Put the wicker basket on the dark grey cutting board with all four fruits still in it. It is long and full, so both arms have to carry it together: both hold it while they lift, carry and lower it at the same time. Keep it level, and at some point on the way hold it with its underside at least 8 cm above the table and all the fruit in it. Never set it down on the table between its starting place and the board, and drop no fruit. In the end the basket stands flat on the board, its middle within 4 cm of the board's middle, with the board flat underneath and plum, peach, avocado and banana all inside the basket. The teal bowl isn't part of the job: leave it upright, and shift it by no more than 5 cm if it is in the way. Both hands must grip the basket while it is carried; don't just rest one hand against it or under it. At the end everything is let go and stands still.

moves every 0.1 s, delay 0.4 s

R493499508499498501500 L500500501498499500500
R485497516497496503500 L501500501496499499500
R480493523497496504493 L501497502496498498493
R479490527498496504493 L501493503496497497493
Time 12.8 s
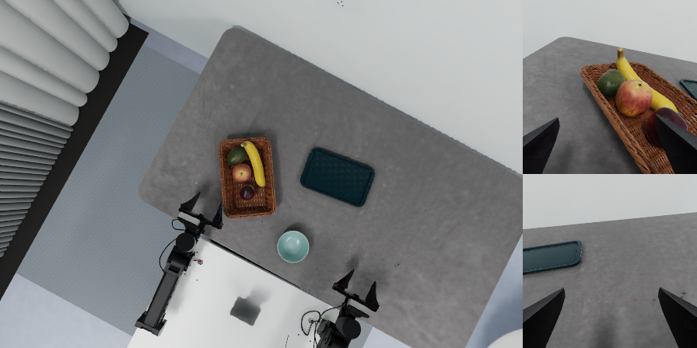C587 R593842178546521586587509451088 L455844248542522588591482462088

R484491522500497503500 L501493503496497498495
R484491523500497503494 L501494503496497498493
R480492526498496504494 L501495503496497498494
R477493528498495505500 L501495503495497497500
R477493528498496505494 L501494504495497497494
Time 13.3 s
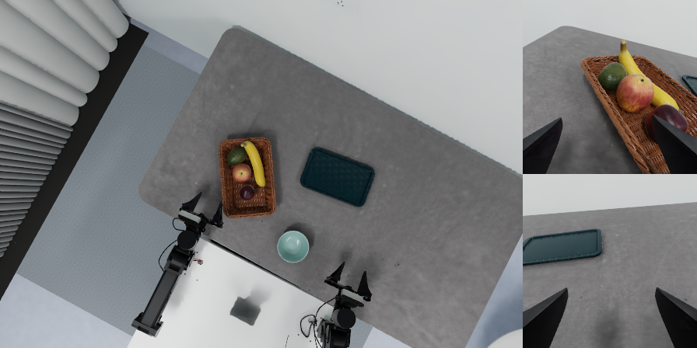C587 R584843185537530588591510459082 L456845248540528587591479465082

R476495529498496505494 L501495504495497497494
R477495529498495505500 L501496503495497498500
R477496528497495506494 L501496503495497498494
R474497529497494506495 L501497503494496498495
R474498528496494506500 L501498503494496498500
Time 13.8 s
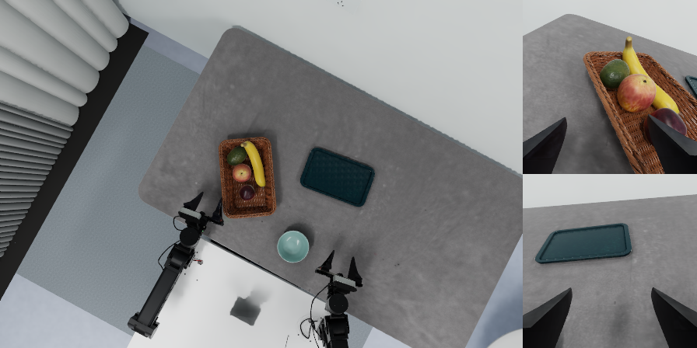C587 R574841197527537589593513467074 L456845249538535586592474470074

R474499528496494505494 L501498503494497498494
R474500529496494505494 L501498503494497498494
R474502527495493505500 L501498503494497498500
R474502527495493505494 L501499503494497498494
R473502528495493505494 L501499503494497498494
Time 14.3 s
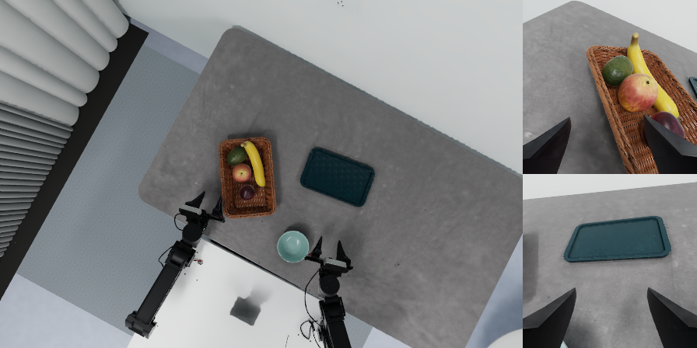C587 R562841211515544588595518475066 L457845251535542584592469477066

R473504527495494505500 L501499503494497498500
R474505527495494505494 L502498503494497498494
R474505527494493505494 L502499503494497498495
R474505527494493505500 L502499502494497498500
R473506527494493505494 L501499502494497498494
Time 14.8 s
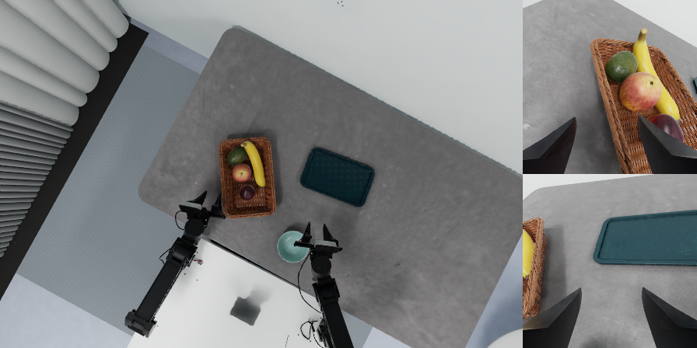C587 R548840226500551586596524485056 L457845252533550580592464485055

R473508527494493505495 L502499502494497498494
R474508526494494505500 L502500502494497498500
R474509526494494505495 L502500502494498498494
R474510527494493505495 L502500502493498498495
R475511526494493504500 L502499503494498498500
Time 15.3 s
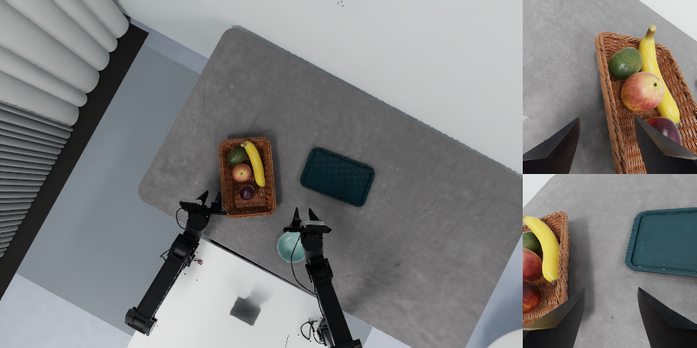C587 R536841239487557581595531494047 L458845253530557576592461493047

R478511523494494504500 L502500502494498499500
R481512519495495503500 L501500502495498499500
R485512515496496503500 L501499501496498499500
R488511512496497502500 L501499501497498499500
R491508509497498501500 L501499501
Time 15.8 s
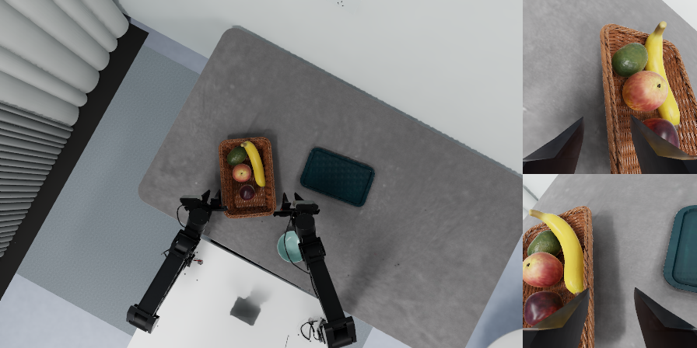C587 R524843252474561575592538501041 L458846254529564571591458500041

R493509507497498501500 L501499501498499499500
R494510506497498501500 L501498501
R495511506497498501500 L501498501
R496510506 L501499501499500500500
R496510507498499501500 L501500501498500500500
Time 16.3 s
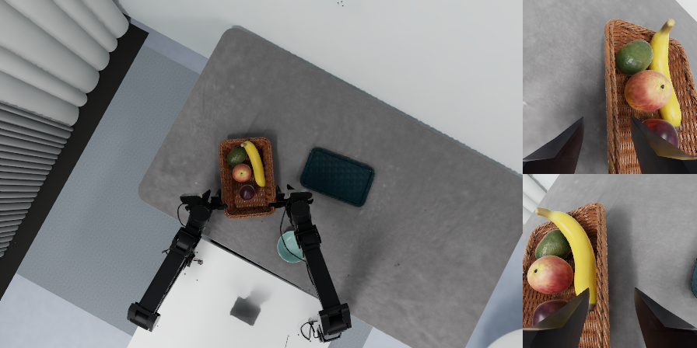C587 R519845259467563570591542505041 L458847254528567569590457505041

R497510507
R498509504 L500501500499499499500
R499508502
R500507501
R501506501
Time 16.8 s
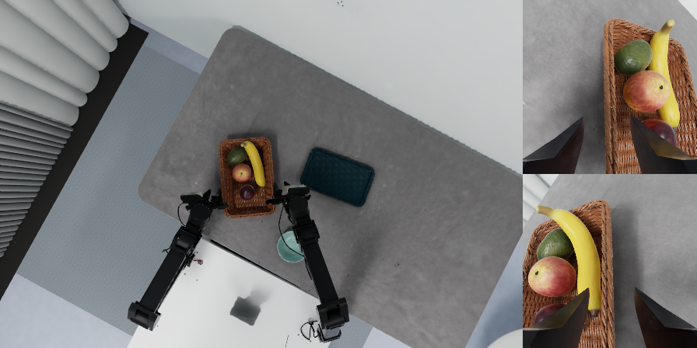C587 R516847261464564568590543506041 L459846255528568568590457506041

R501506501
R501506501
R500505501
R500503501
hold
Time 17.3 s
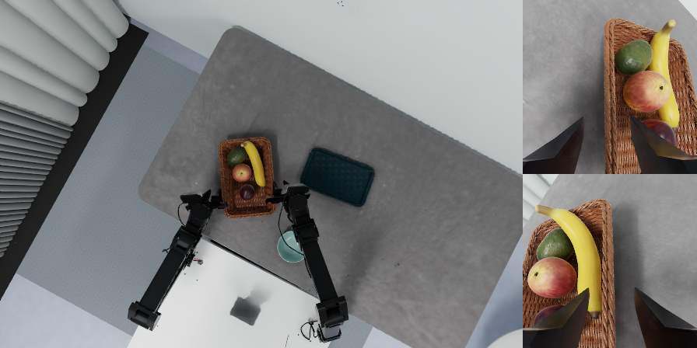C587 R516848262464564568590544506041 L459846255528568567590456507041

hold
hold
hold
R495504510500499500490 L504506508500501499490
R490508519501499500490 L508513515500501499490
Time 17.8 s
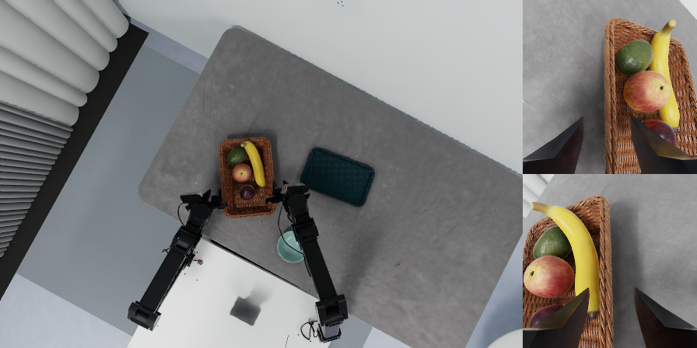C587 R516849262464565567590544506041 L459846255528568567590456507041

R488515524501499499494 L511519520500501499494
R487518522 L512517522
R488516518 L510514520502501499500
R491513514 L508511516
R493511512 L507509513
R494510509 L506508511
R496509507 L504506509
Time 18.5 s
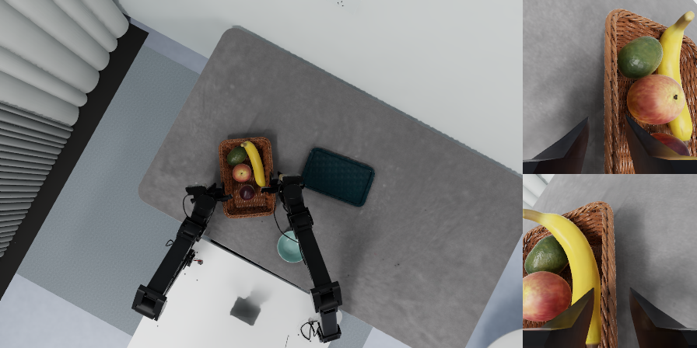C587 R512854271463564568590544507032 L462854261529570565589456508031

R496507506 L503504507
R497506505 L503504506
R497507504 L503504506
R497507504 L503504507
R496507505 L503503507
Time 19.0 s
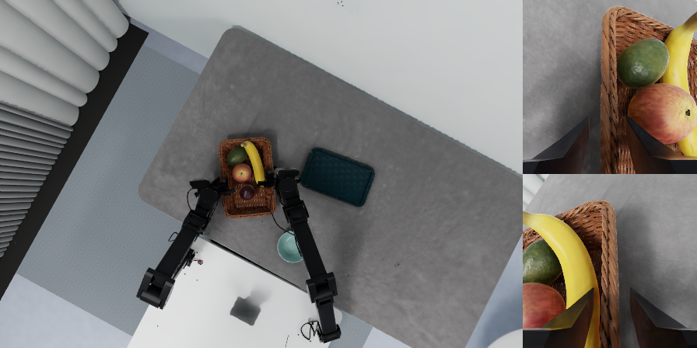C587 R508859277463564568590544508032 L465859267529569566589455507031

R497505503 L503501505
R499503500500500500469 L502499503501501500469
R499502499500500500469 L501498502501501500469
R500501500500500500482 L501499501501501500482
R501502500500500499487 L499500500500500501486
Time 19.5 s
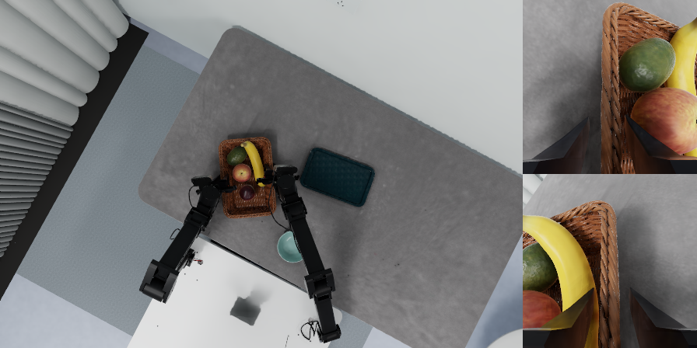C587 R507861279463564568590544508032 L466862269529569566589455507031

R501502500500500499487 L499500500500500501486
R501502500500500499487 L499500500500500501486
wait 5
R501495500 L499495500
R501490500 L499489501
R503475500 L502476501
R505461501 L505463502
R513451502 L513454503
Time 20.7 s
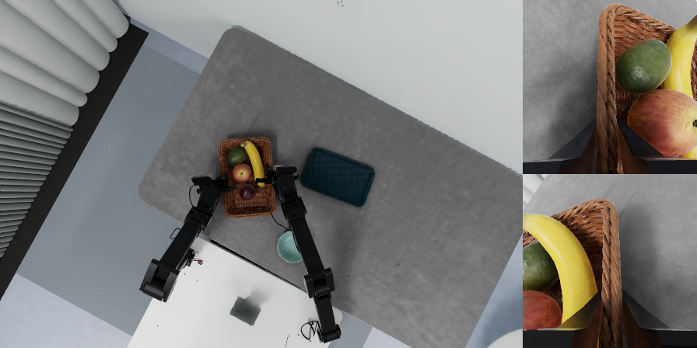C587 R506861279463563568589544508014 L466861269531568566589454506014

R518451501 L518454502
R523458500 L523462500
R526463499 L526467500
R522473499 L523477500
R518479500 L518483500
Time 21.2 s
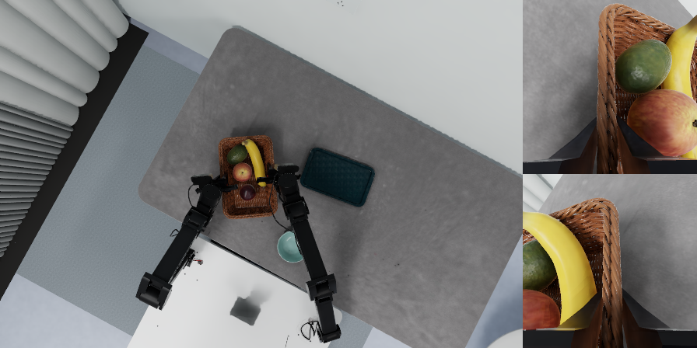C587 R508849279463564567590544508014 L468848270529569566590456506014

R509487500 L510491501
R505490501 L505495501
R502491501 L503497502
R501491501 L502496502
R501491501 L502496502
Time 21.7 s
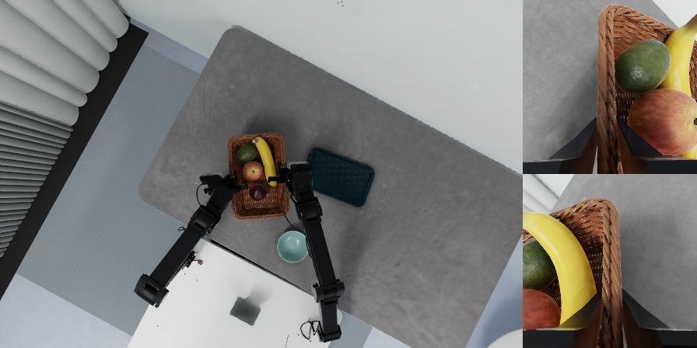C587 R517838279463565566589544507014 L477837270529569566590456506014

R501491501 L502497502
R502492501 L502497502
R501493501 L501497501
R499495501
R499497501
R499498501
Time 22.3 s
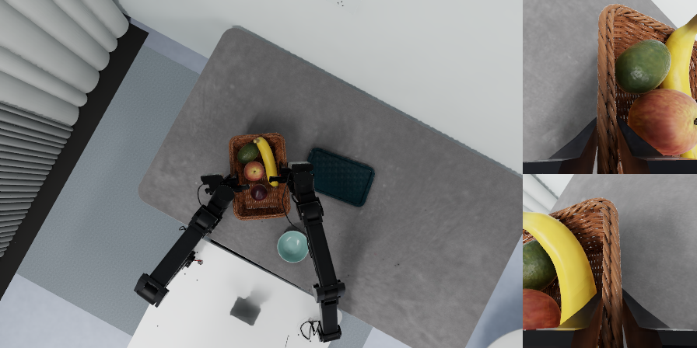C587 R518838279463565566590544507014 L478836270530569566590456506014

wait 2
R509499500 L510501500
R519499500 L520500500
R530499500 L531500501
R535498501 L536499501
R531498500 L532500500
